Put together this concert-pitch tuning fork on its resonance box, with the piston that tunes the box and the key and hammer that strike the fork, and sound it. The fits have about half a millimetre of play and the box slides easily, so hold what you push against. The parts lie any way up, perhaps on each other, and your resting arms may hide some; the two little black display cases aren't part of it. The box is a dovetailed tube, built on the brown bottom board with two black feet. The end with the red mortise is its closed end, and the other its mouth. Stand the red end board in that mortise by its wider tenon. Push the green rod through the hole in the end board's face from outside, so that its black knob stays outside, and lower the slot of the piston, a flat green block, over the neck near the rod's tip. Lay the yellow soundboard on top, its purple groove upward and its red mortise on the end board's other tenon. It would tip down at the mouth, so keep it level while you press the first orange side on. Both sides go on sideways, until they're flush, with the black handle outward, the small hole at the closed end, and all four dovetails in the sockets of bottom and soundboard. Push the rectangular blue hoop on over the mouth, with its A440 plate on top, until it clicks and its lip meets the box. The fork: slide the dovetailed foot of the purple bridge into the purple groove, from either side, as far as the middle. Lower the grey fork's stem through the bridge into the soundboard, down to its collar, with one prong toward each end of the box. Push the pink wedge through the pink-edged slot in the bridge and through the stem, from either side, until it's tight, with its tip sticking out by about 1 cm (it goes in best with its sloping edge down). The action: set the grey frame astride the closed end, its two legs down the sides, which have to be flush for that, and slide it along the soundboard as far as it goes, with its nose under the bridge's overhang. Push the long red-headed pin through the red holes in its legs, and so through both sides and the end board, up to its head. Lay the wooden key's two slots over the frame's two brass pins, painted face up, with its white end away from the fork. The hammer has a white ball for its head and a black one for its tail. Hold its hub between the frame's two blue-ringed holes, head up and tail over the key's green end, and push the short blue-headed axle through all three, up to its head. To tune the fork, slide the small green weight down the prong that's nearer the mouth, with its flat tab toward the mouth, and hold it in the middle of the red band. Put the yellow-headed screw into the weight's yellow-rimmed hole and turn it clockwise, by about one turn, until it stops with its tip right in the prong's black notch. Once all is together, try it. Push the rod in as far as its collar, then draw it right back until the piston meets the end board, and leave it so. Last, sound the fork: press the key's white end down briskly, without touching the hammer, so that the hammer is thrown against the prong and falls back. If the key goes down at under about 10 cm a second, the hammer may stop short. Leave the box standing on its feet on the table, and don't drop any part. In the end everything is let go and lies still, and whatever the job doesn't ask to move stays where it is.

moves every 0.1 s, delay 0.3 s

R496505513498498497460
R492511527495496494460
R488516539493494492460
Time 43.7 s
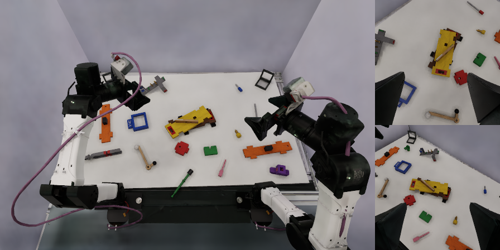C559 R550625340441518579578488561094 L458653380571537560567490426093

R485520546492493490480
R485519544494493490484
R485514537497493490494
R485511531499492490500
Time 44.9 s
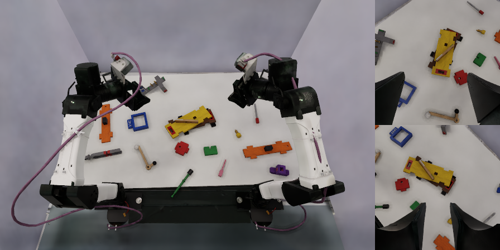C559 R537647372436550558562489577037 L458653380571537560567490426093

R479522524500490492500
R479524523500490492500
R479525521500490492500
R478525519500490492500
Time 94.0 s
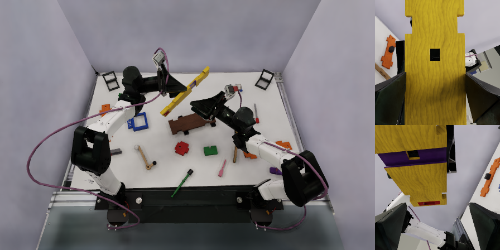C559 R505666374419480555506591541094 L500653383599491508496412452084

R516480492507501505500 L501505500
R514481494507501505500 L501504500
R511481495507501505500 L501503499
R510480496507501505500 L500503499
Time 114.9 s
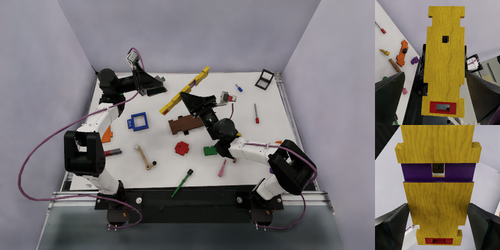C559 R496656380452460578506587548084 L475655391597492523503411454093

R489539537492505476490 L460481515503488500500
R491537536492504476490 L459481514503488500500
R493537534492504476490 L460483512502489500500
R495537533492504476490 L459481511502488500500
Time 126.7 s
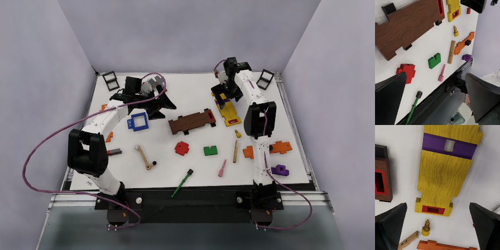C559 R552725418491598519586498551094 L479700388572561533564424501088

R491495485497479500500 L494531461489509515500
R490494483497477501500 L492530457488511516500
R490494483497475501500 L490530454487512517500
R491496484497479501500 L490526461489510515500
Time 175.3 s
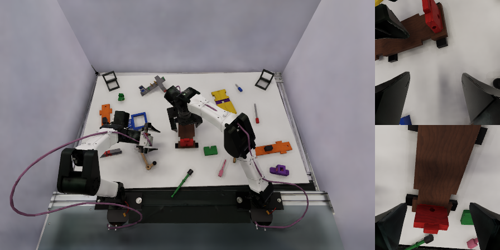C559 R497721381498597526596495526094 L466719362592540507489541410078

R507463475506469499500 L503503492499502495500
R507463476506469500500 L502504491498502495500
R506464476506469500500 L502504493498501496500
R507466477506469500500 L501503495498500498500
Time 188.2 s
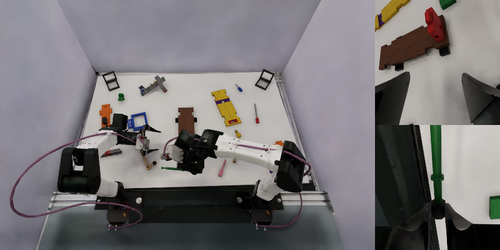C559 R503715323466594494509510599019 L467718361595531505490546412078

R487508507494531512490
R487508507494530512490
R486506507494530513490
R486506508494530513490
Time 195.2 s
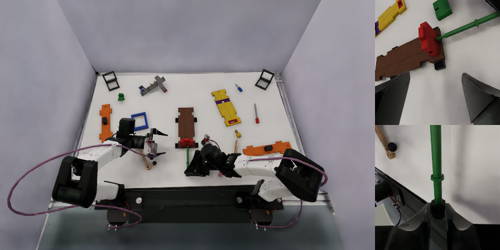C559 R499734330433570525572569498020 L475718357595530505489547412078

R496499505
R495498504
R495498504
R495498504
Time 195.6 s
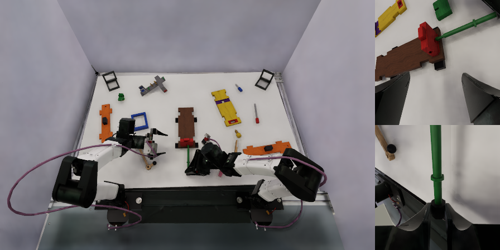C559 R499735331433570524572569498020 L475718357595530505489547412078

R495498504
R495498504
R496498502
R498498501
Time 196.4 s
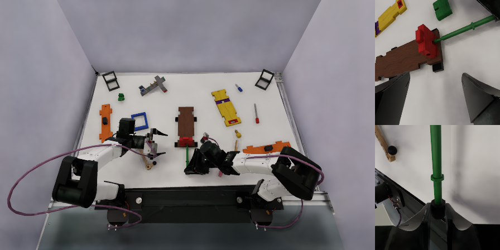C559 R498735332433571523572569499020 L475718357595530505489547412078

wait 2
R497499497501501500490
R494499495501502500490
R493499492
R494498490501503500490
R496499491
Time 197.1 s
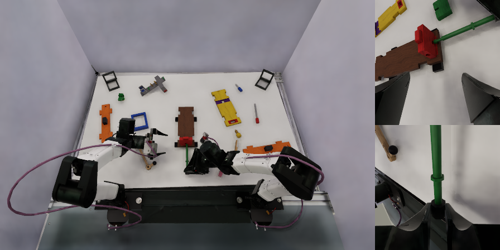C559 R498735332433570523572569499020 L475718357595530505489547412078

R497499495499503500490
R499499500499503500490
R499499503
R500500504
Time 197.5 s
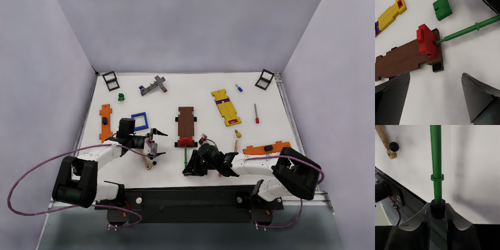C559 R496734330433570524573569501020 L475718357595530505489547412078

R501502504
R502504504
R503505504
R502506504
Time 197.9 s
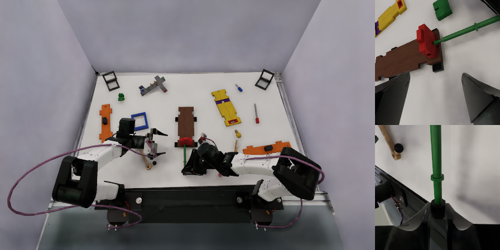C559 R495733331433569525572570501020 L475718357595530505489547412078

R502507505
R503506504
R503507503
R504506501
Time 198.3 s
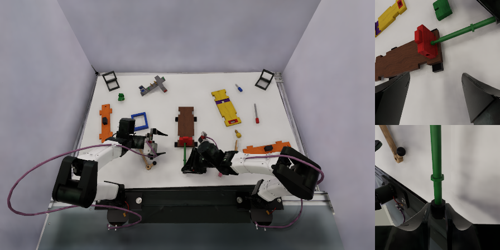C559 R495732332432569525571570500020 L475718357595530505489547412078

R503506501
R503506501
R503506501
R503506501
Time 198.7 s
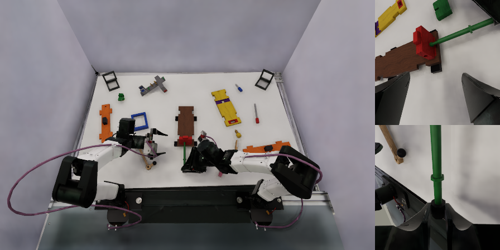C559 R495732333432569525571570500020 L475718357595530505489547412078

R503505501
R503504501
R503503500
R503503500
R502502500
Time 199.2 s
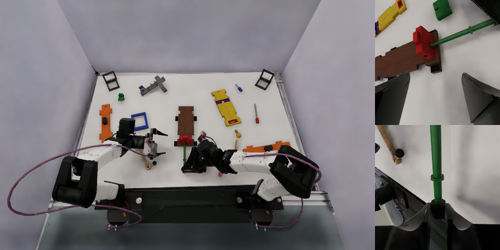C559 R495733333433570525572569500020 L475718357595530505489547412078

R502502500
R503502500
R502502500
R502502500
R502502500
hold
R500500497
R499500497
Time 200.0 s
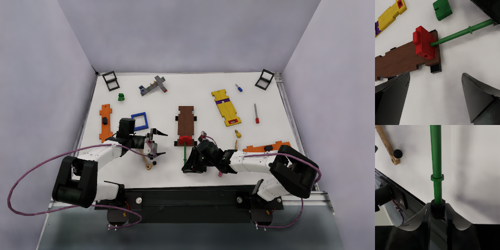C559 R495734333434571525573569499020 L475718357595530505489547412078

R499501500
R498502502500500500490
R498502506
R498501510
R498500512
R499499512
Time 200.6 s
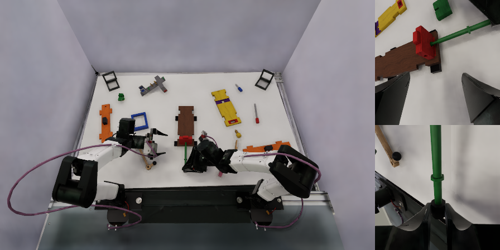C559 R496734334434571526573568498019 L475718357595530505489547412078

R499499510
R499499510
R498499508
R498499505
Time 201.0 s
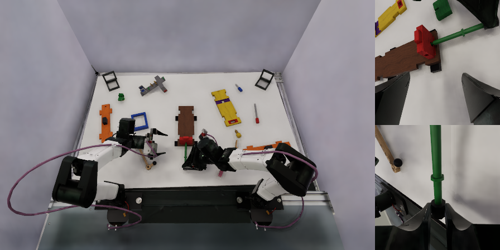C559 R496734337434571527573569497019 L475718357595530505489547412078

R498499502
R498499501
hold
R498499501
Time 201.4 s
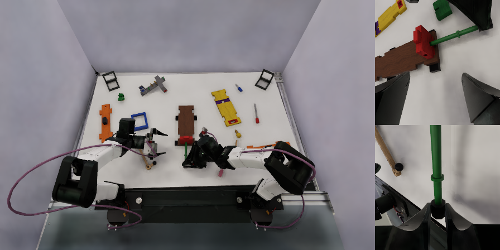C559 R496734339434570527573569497020 L475718357595530505489547412078

hold
R499499497
R499499496
R499499497
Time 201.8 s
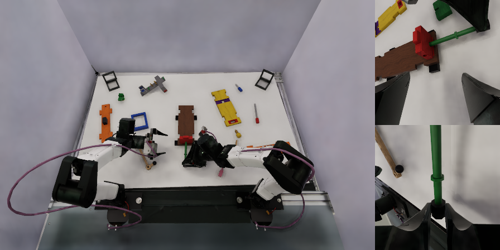C559 R496735340435571527573568497020 L475718357595530505489547412078

R499499497
R499499497
R499499497
R499499497
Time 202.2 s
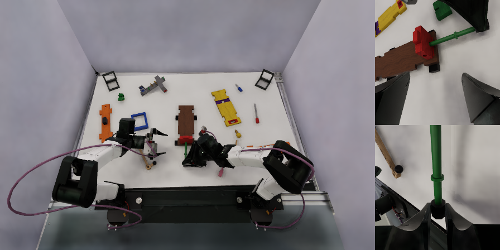C559 R496735340435571527573568498020 L475718357595530505489547412078

R500499500
R502499502499499500490
R502499508
R502500514
R501500519
R500501522
R501501520
R501501518
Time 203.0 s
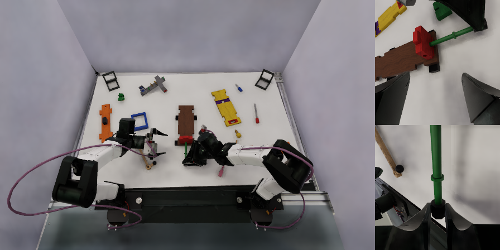C559 R496734342434571525573568498020 L475718357595530505489547412078

R501501516
R501501512
R501501511
R501501512
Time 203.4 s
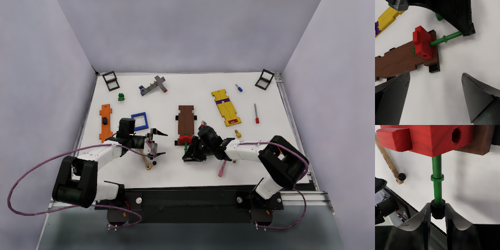C559 R496734347434571524573568497020 L475718357595530505489547412078

R500501514
R500501515
R500501511
R501501508
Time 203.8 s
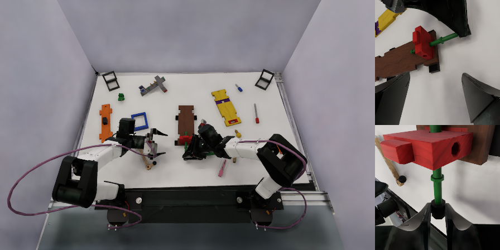C559 R496734350434571524573568497020 L475718357595530505489547412078

R501501506
R500501506
R500501506
R500501506
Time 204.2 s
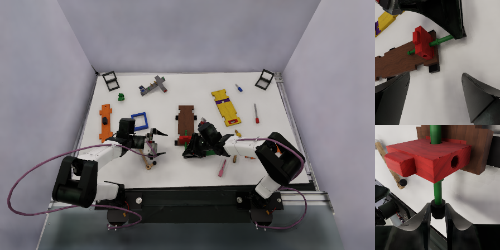C559 R496734351434571524573568498020 L475718357595530505489547412078

R500501506
R500501505
R500500504
R500500503
R500500502
R500500502
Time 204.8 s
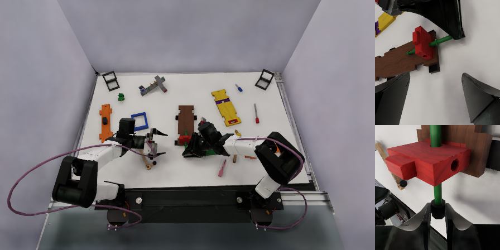C559 R496734352434571524573568498020 L475718357595530505489547412078

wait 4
R500500501501500500516
R500500500501500500516
R500500500500500500515
hold
hold
hold
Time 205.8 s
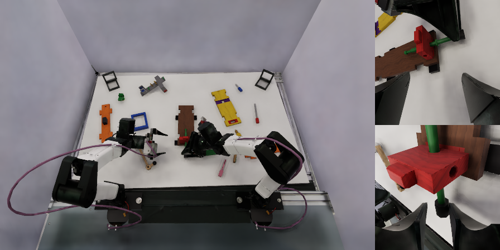C559 R496735353435571525573568498034 L475718357595530505489547412078

hold
R504495501
R509490504
R513486507
R514482506
R513476505500497501500
R513473505500496501500
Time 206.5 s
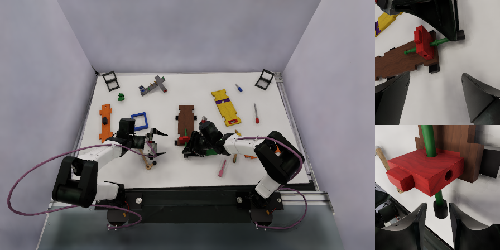C559 R498735355436572527574567496034 L475718357595530505489547412078

R516475504500496496500
R519477503499497490500
R521481498499496483500
R524486495499496477500
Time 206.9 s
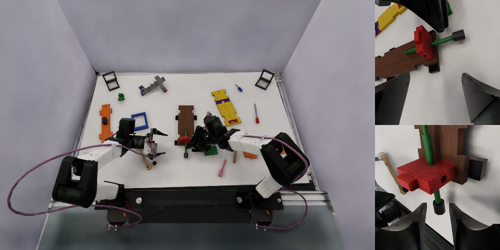C559 R503729359436571529574567497034 L475718357595530505489547412078

R530493492499497473500
R534499488499497470500
R538503485498496468500
R539504482498494467500
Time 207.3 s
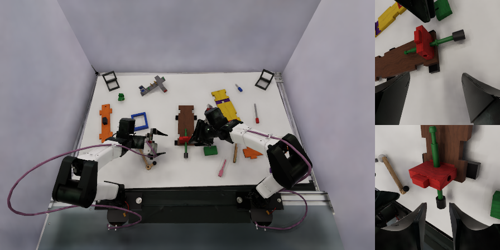C559 R506723362444578529581559500034 L475718357595530505489547412078

R538507482498493468500
R537510483497494471500
R534512484497495474500
R526508486497496480500
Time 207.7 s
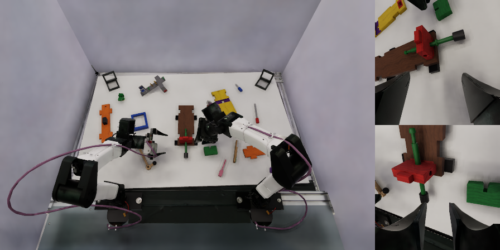C559 R514721362466589529594535503034 L475718357595530505489547412078

R521504489498496484500
R517502490498496486500
R517501491498496486500
R516501490498495486500
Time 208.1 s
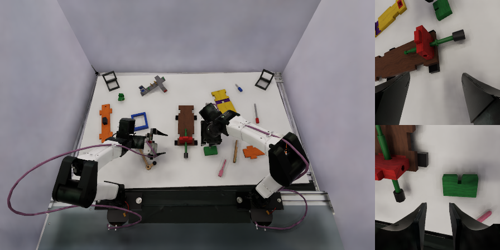C559 R521724360481594527598519506034 L475718357595530505489547412078

R516501490498495486500
R516501490498496487500
R513500491498497489500
R510500492498498491500
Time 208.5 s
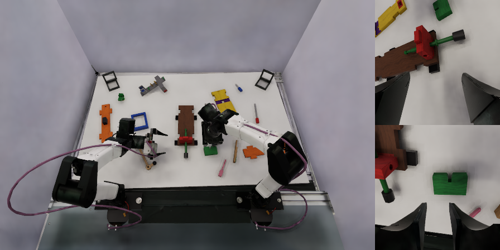C559 R524724359488596526599510508034 L475718357595530505489547412078

R508499492499498493500
R506499492499498495500
R505499492498498495500
R505499492498498495500
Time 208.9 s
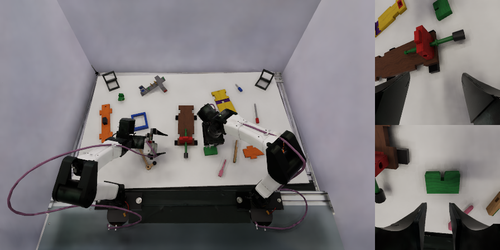C559 R526725359493596526599504510034 L475718357595530505489547412078

R505499492498499496500
R504499495
R503499498
hold
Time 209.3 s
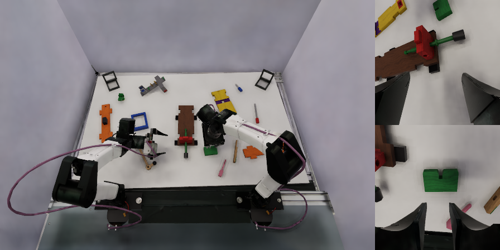C559 R527724357496597525599501512034 L475718357595530505489547412078

hold
hold
hold
hold
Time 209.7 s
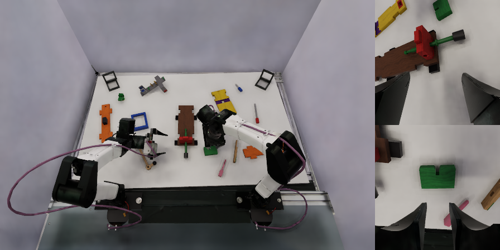C559 R528724356498597524599499512034 L475718357595530505489547412078

R499506502501500501540
R498513503501500501540
R498519504501500501540
R499525503500500500517
R501529502500500499512
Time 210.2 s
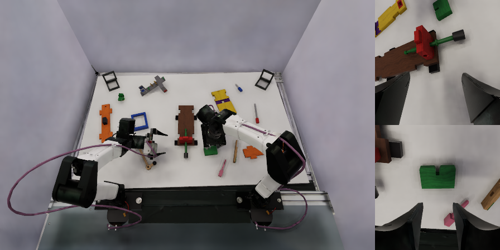C559 R527724357497597525599500512072 L475718357595530505489547412078

R501529503
R501528504
R500525504
R501522503
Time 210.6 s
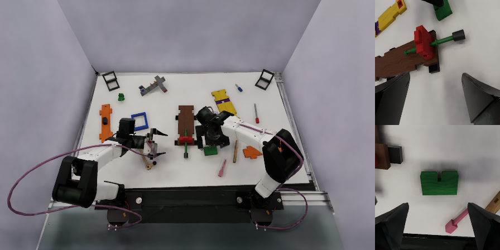C559 R527730358498597524599499512088 L475718357595530505489547412078

R501519503
R502518502
R502517501
R503518500
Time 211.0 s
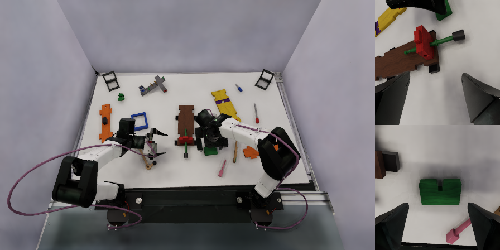C559 R526734358497597525599499512088 L475718357595530505489547412078

R503518500
R504517500
R504514499
R504512499
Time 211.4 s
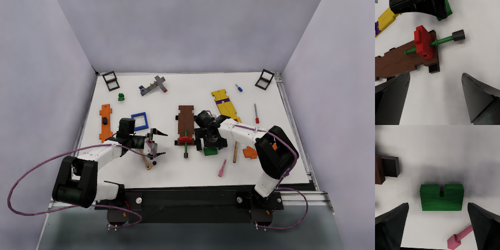C559 R525737359497597526599500512088 L475718357595530505489547412078

R504510499
R505510498
R505510498
R505509497
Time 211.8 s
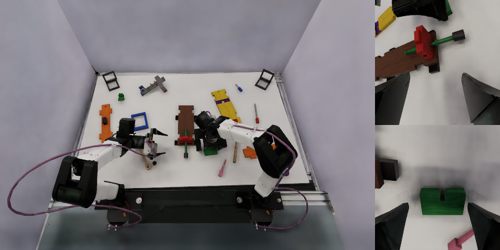C559 R525738359497597526599500513088 L475718357595530505489547412078

R505508498
R503505500
R501502502
hold
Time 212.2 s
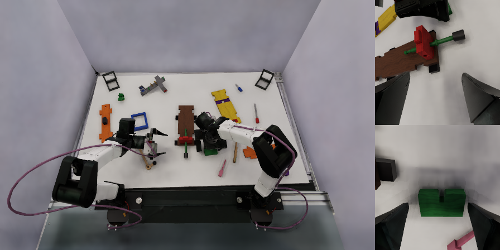C559 R526740359497597525599499513088 L475718357595530505489547412078

hold
hold
hold
hold
